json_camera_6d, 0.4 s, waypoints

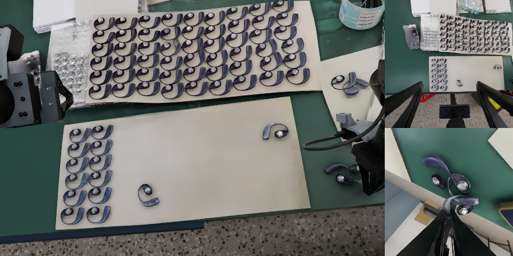R 327 107 648, -3 79 61, 92 -22 32, 14. L -236 -39 536, 17 -8 98, 98 -12 -18, 98. Camera 732, -20 -39 -90
{"right": {"position": [0.327, 0.107, 0.648], "rotation": [-0.386, -0.567, 0.727, 0.922, -0.215, 0.322], "gripper": 0.014}, "left": {"position": [-0.236, -0.039, 0.536], "rotation": [-0.130, -0.990, -0.059, 0.977, -0.118, -0.180], "gripper": 0.098}}

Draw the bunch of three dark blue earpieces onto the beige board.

{"right": {"position": [0.327, 0.107, 0.639], "rotation": [-0.489, -0.519, 0.701, 0.872, -0.305, 0.383], "gripper": 0.010}, "left": {"position": [-0.236, -0.039, 0.536], "rotation": [-0.130, -0.990, -0.059, 0.977, -0.118, -0.180], "gripper": 0.098}}
